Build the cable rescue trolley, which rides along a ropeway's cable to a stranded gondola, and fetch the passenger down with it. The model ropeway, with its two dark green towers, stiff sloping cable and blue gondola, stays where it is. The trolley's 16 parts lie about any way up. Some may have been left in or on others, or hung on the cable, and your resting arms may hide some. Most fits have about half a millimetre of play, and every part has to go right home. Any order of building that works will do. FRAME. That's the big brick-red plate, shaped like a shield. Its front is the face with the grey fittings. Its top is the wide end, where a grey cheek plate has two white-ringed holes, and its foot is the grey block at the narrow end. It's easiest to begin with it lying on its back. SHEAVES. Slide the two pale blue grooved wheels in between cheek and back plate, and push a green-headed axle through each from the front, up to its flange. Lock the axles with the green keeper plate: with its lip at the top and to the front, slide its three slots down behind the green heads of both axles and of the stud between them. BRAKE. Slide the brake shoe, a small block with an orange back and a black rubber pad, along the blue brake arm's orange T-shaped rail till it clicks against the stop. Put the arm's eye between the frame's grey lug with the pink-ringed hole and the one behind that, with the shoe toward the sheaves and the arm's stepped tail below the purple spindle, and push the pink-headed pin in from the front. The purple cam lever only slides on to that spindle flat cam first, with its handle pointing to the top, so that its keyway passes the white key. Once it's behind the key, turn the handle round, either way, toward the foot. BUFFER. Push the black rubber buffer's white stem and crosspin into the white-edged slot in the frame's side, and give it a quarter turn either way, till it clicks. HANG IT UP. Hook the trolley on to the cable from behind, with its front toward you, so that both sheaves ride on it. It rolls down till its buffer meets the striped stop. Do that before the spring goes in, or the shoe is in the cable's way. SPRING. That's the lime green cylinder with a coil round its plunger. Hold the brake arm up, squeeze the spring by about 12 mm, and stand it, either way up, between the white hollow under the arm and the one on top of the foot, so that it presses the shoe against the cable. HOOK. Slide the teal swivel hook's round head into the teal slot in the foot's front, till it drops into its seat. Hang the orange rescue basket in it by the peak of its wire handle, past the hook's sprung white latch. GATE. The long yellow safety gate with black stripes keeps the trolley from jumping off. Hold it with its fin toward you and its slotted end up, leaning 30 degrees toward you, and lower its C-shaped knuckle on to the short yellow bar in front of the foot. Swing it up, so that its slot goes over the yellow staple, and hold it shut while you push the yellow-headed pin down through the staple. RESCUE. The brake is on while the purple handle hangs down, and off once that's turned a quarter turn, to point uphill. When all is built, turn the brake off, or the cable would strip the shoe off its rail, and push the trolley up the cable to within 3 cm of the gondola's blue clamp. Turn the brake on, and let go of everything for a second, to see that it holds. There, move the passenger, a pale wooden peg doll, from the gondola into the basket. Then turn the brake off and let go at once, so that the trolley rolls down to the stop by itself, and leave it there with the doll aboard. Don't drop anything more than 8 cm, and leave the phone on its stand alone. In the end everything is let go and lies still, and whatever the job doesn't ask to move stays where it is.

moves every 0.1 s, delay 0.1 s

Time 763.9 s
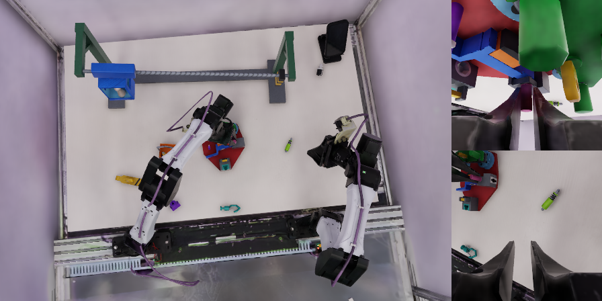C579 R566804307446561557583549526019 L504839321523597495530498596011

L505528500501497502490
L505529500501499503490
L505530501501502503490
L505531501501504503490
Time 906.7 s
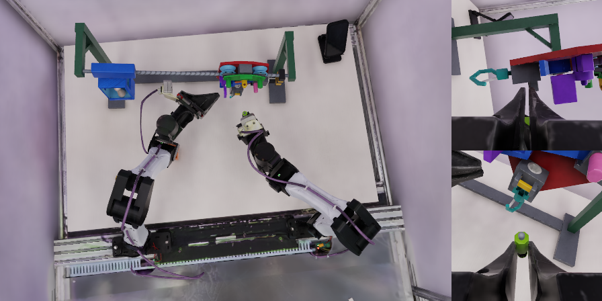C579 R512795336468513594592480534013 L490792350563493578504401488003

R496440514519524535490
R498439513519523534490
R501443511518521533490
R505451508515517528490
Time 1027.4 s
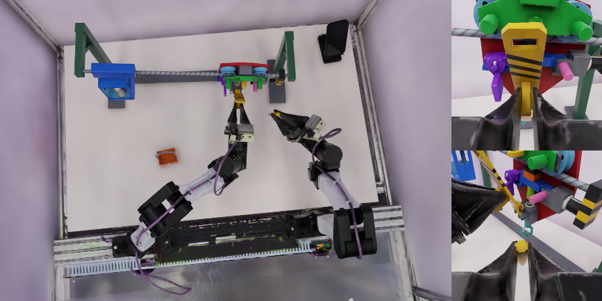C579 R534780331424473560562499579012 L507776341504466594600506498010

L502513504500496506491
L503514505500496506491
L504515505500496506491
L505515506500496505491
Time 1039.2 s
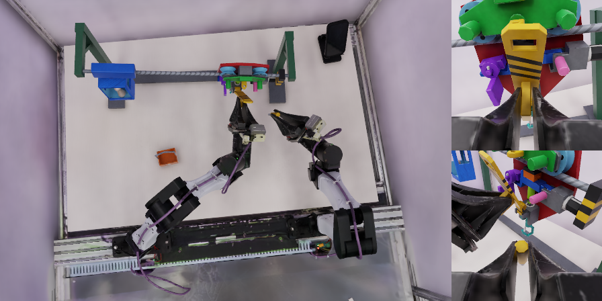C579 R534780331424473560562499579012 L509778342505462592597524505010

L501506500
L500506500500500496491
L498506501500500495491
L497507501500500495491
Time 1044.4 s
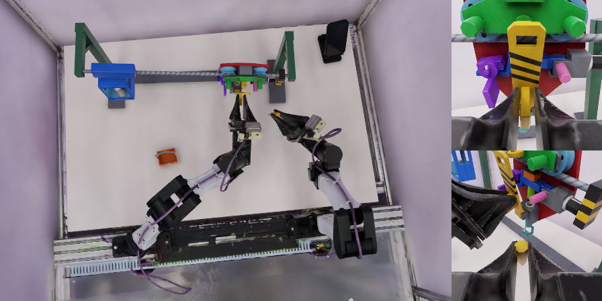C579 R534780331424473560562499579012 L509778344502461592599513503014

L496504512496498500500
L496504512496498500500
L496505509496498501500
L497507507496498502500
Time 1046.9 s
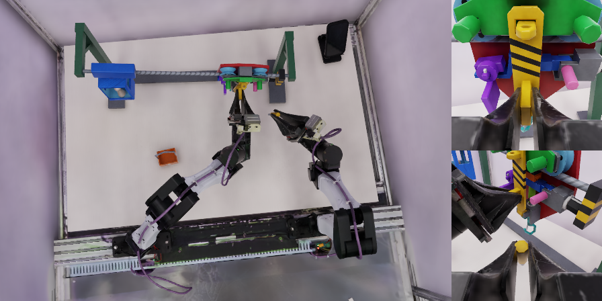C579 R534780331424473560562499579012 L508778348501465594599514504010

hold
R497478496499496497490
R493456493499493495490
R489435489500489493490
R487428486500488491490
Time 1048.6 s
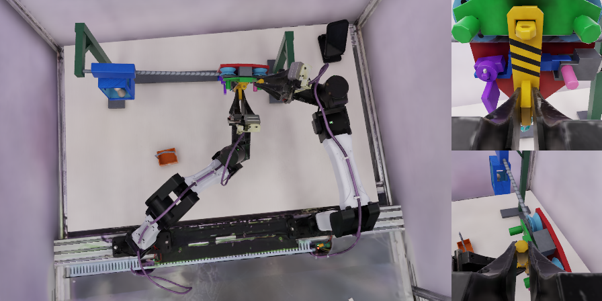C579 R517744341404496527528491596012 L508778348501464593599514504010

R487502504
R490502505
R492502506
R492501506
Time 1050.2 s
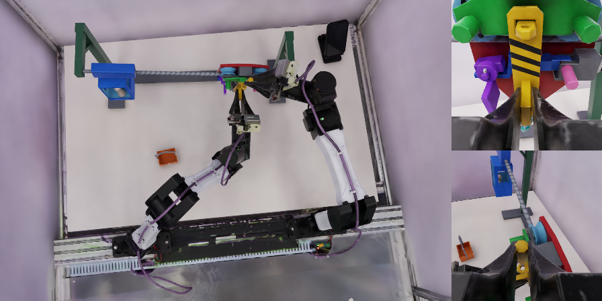C579 R511745343404497526527491596012 L508778348502464593599514504010

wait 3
R500502500
R499505500
R499507501
R499510501
R499510501
R499511501
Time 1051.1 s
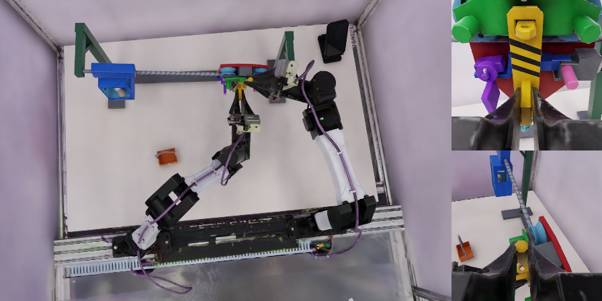C579 R510745343404497526527491596012 L508778348502464593599514504010

R499509501
R499508501
R500508501
R500509501
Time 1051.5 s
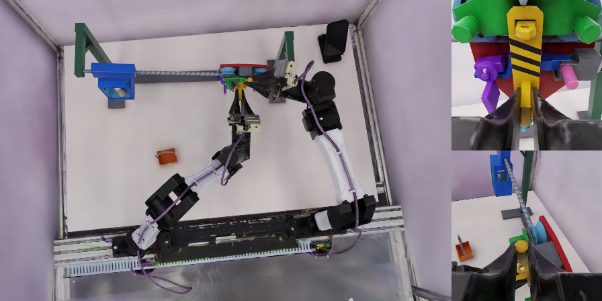C579 R510745343404497526527490596012 L508778348502464593599514504010

R500508501
R500504501
hold
hold
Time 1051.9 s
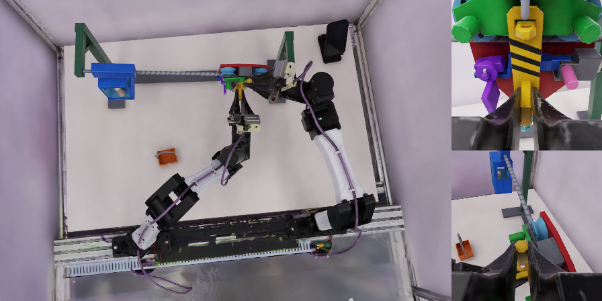C579 R510748344404497526527491596012 L508778348502464593599514504010

hold
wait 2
R500503500
R500504500
R500506500
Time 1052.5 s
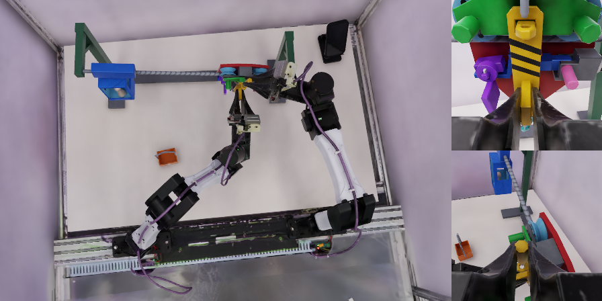C579 R510748344404497526527491596012 L508778348502464593599514504010

R499507500
R499507501
R499506501
R499507501
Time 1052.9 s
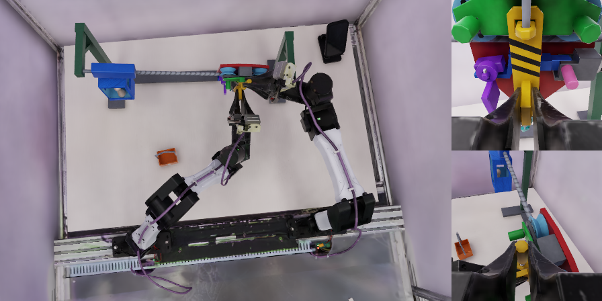C579 R510750344404497526527491596012 L508778348502464593599514504010

R499509501
R498510501
R498510502
R498510502
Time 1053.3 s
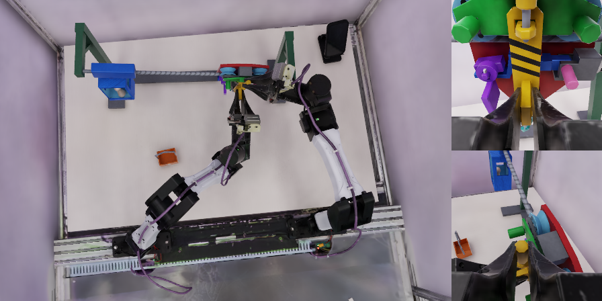C579 R510752344404497526527491596012 L508778348502464593599514504010

R498510502
R498510502
R499510502
R499509502
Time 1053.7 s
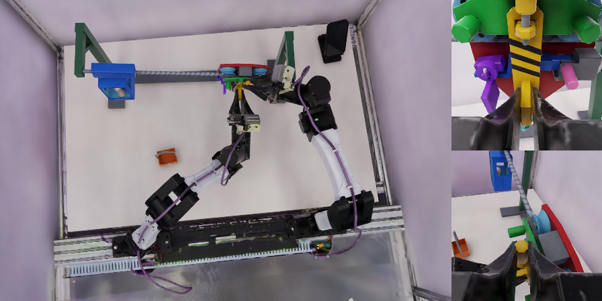C579 R509752344403496526526489596012 L508778348501465594599514504010

R499510502
R499509502497500499490
R499510502497500499490
R499509502497501499490
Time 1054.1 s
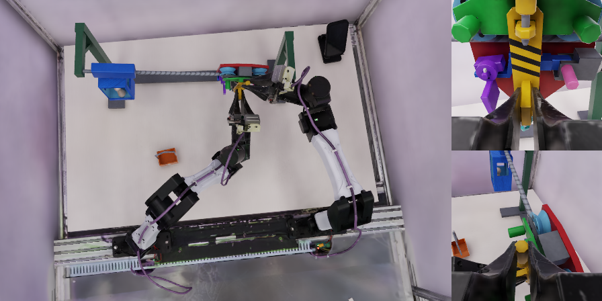C579 R509752344403495525526488596012 L508778348501465594599514504010

R499509502497501499490
R500507502
R500504502498500500490
R501501501499500500490
R501499500500500500490
R501499500500500500514
R501499500500500500507
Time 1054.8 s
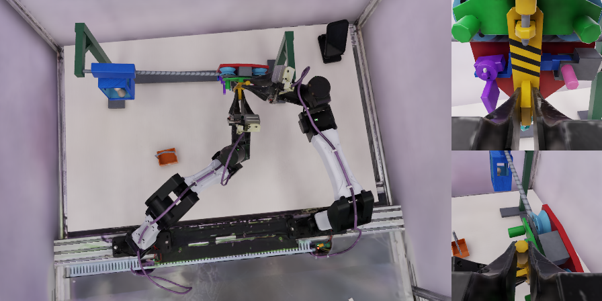C579 R509752344403495525526488596013 L508778348501465594599514504010

R501499500500500500505
hold
hold
hold
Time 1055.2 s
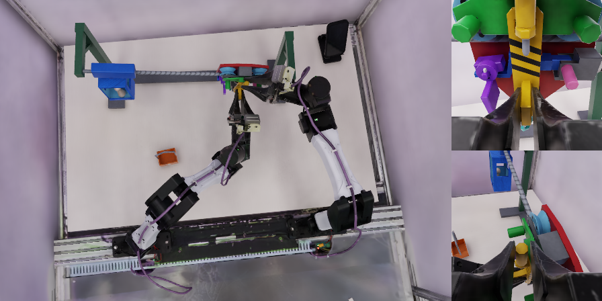C579 R509752344403495526526488596018 L508778348501465594599514504010

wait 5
R502494499 L500500500500500500514
R503489499 L500500500500500500514
R510486496 L501506486497500499512
R515484494 L505510473494502500500
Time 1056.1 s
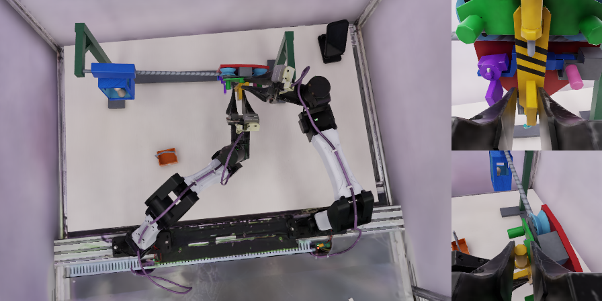C579 R509753344403496526526489596018 L506779349500465594599514505023

R519483493 L507511466493502500500
R523483489 L507507467494501498500
R523484486 L507505473496501497500
R522484484503498501500 L506507478497501498500
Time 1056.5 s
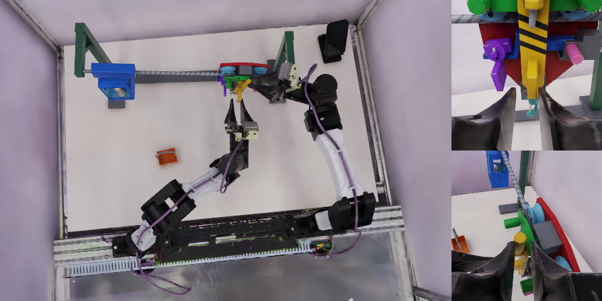C579 R515752345404497527528490596018 L506782341500471596599515505023

R517488483502498500500 L507507481498502498500
R513491484501497500500 L507504483499502498500
R511493486 L509500484500503497500
R510495487 L509497484501503497500
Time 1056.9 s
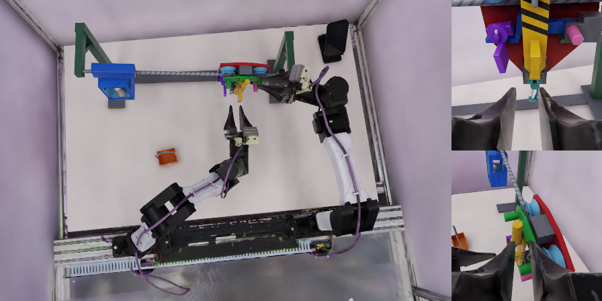C579 R521749343404496528528488595018 L505786337498475597598517506023

R510495488 L509496484501504497500
R510494487 L509497484501504497500
R509493487 L509496486501504496500
R506493488 L509495488502503496500
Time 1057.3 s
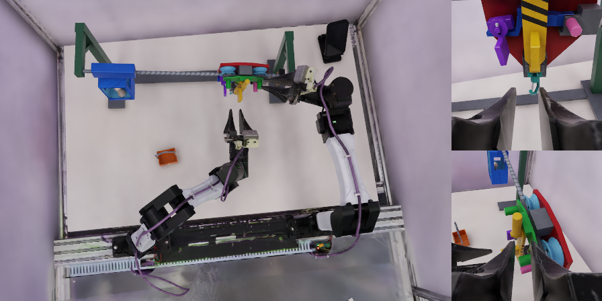C579 R523750343404497527528489595018 L505786335498477597598517506023

R503493488 L510494490502503496500
R501493489 L510494491502504496500
R501492490 L510495492502504497500
R501492490 L510494492502504497500
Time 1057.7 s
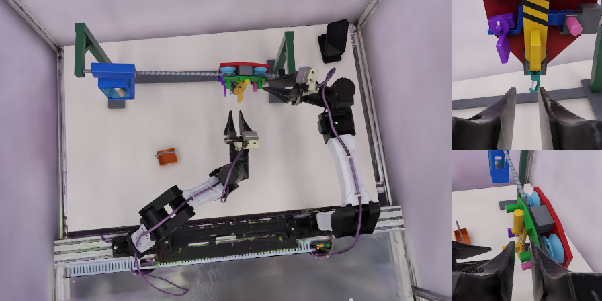C579 R524750342404497527527489596018 L505786334498477597598517506023

R501491490 L510494492502504497500
R501492491 L509495493502504497500
R501494495 L506495496502503497500
R501498499 L503497499502502498500
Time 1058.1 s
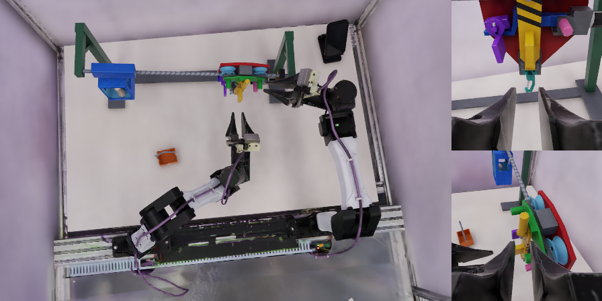C579 R524748340403496526526488596018 L507786332500476597599515504023

R500501502 L501498500
R500502503
R500503502
R500503502
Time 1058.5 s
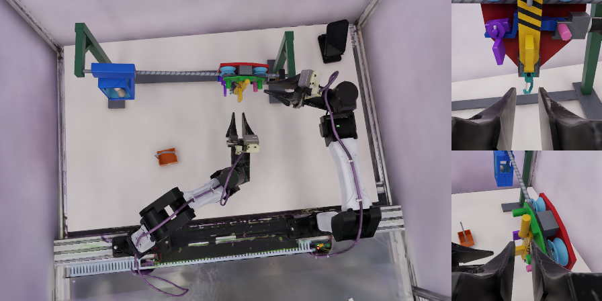C579 R524747339403496525526488596018 L507785332500475597599513503023

R500503502
R500502502
R500501502
R500501502
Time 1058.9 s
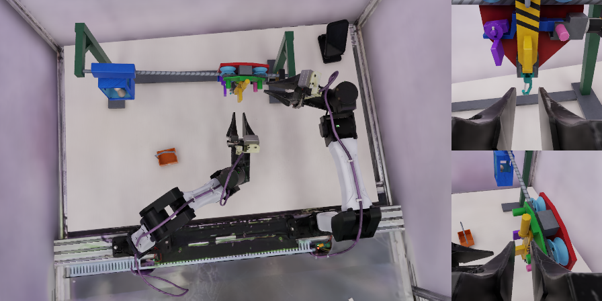C579 R524748339403496525526488596018 L507785332501474597599513503023

R500501502
R500501502
R500501502
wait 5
R492504488500499500540 L490498501499504500540
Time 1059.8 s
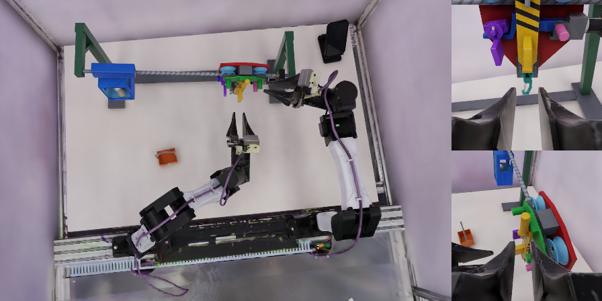C579 R524748340403496525526488596018 L507785332501474597599513503023

R484509476500497500540 L479495501499508499540
R477514465499496500540 L471491500499513498540
R480505469501497500526 L477486503500510497524
R480504472503497501521 L481487503499513496520
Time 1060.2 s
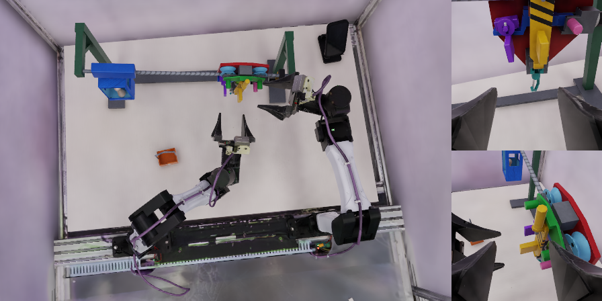C579 R520754334402498522522493597067 L500784331507475597599514497072

R479509476504498501510 L484494501498516498509
R476519476501498500500 L481502501496518501500
R473524480501497500500 L476497502497518500500
R474523486503498501500 L478493501497519498500
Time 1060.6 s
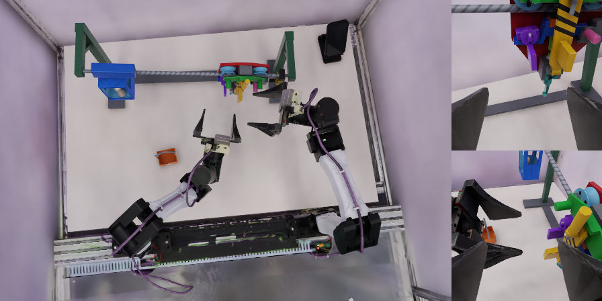C579 R514759326401498517517494598082 L491779332517475595598511485085

R475526490504498501500 L481496499497520499500
R474529492504498501500 L481499498496520499500
R473530495504498501500 L482500499496520500500
R472533497504498501500 L482502498495521500500
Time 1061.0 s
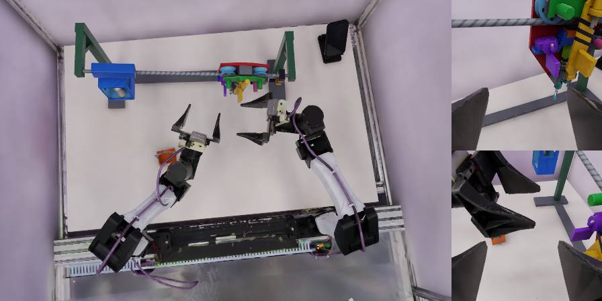C579 R506769322401499512512496599082 L480775332530474592595508471085

R471534497504498501500 L481501498495521500500
R471533497504498501500 L481502497495521500500
R472531496504498502500 L482501496494522499500
R472531496504498502500 L482502496494522499500
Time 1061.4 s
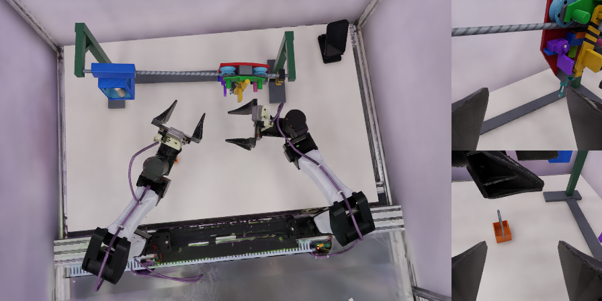C579 R496783320400500507507498600082 L469771333545474585589507455085

R472531495504497502500 L482502495494522499500
R471530495504497502500 L481500495494522499500
R471530494504497502500 L481496495495522499500
R472530493504497503500 L480490495496522498500
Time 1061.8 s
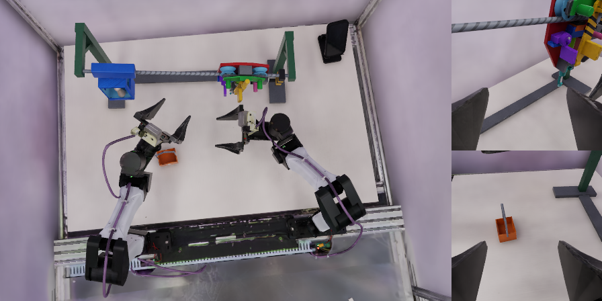C579 R489794318400500503503499600082 L460772332557477579582504442085

R472530493504497503500 L480486497497522498500
R472530493504497503500 L489491499498517498500
R471529493503497503500 L498496500498512498500
R471528493503497503500 L505497500499507499500
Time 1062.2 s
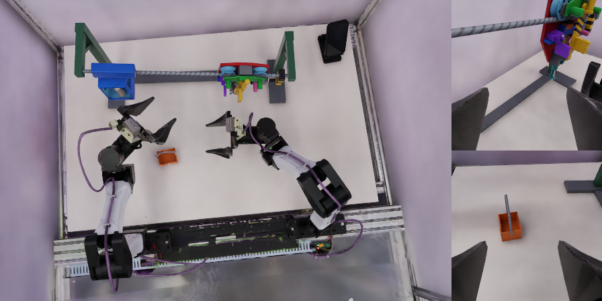C579 R481807316400501498498500600082 L452769331569478569571501430085

R470526494504497503500 L504495503500503499500
R469523495504497504500 L501496506
R467519497505497505500 L500495507
R467518497505497505500 L499496507
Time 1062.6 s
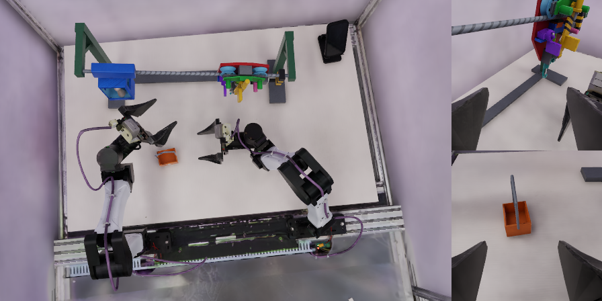C579 R472822313400503493493502600082 L454769330572478566568501426085

R467519496504497505500 L499498506
R469518496503497505500 L499500504
R476510497503498505500 L499500503
R479506498503498504500 L499499502
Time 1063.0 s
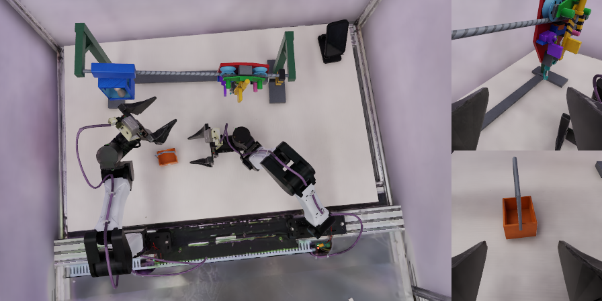C579 R464833311401502489489502599082 L453769331572478566568500426085

R481502499503499504500
R480501499503499504500
R482504497502499503500
R485504497501499503500
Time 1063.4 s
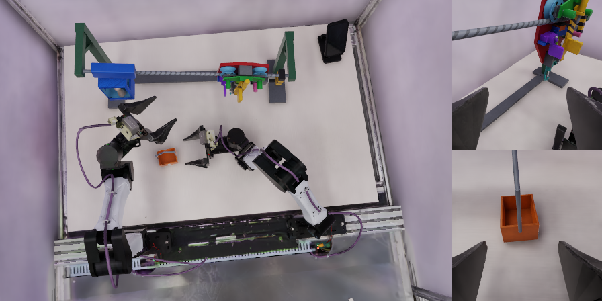C579 R461836311401501487487501599082 L453768331571478566568500427085

R486501498502499503500
R487498499502499503500
R487497499502499503500
R487497498502499503500
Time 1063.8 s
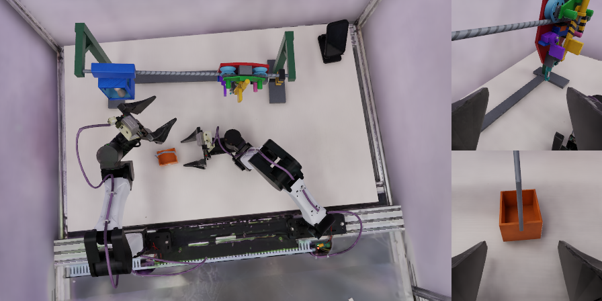C579 R459839310401501486486502599082 L453768331571478567568500427085

R488499497502499503500
R490498497
R492495498501500503500
R492492499501500503500
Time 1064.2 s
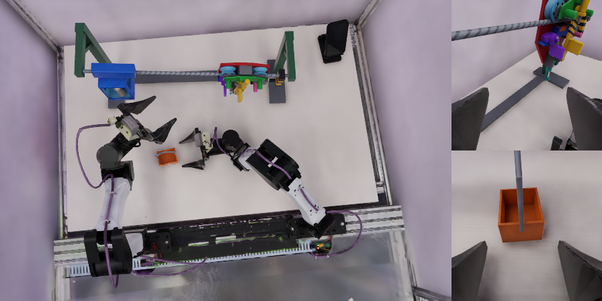C579 R458842310401501485485502599082 L453768331571478567568500427085

R492490499502500503500
R492491499502500503500
R493492499502500503500
R494493499
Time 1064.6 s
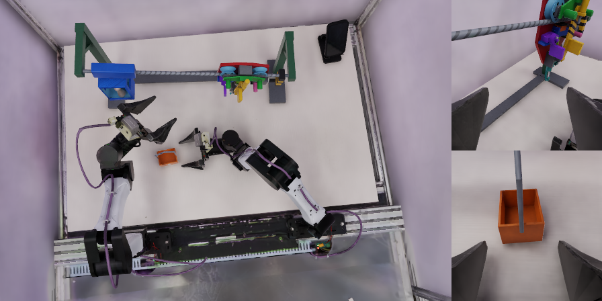C579 R457841310401501485485502599082 L453768331571478567568500427085

R496495500
hold
hold
hold
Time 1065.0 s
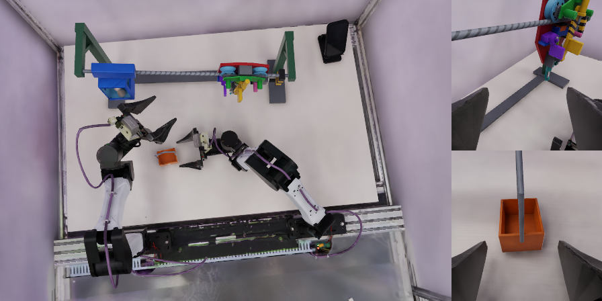C579 R456839310401498485485500599082 L453768331571478567568500427085

hold
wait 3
R493502499500497498486
R487504497500494497486
R484505496500492497490
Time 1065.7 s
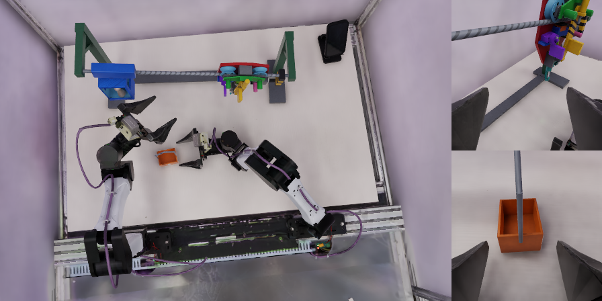C579 R454838311401498485485499599069 L453768331571478567568500427085

R486510493499493496500
R490513491499494496500
R492513491499495496500
R493511492500496497500
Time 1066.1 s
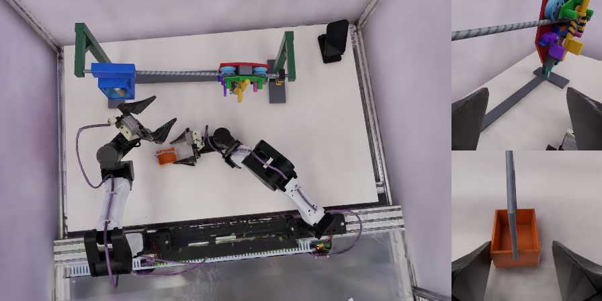C579 R449839310402499482482500598068 L453768331571478567568500427085

R494508493500497498500
R494507494501497498500
R494507494501498498500
R496506496
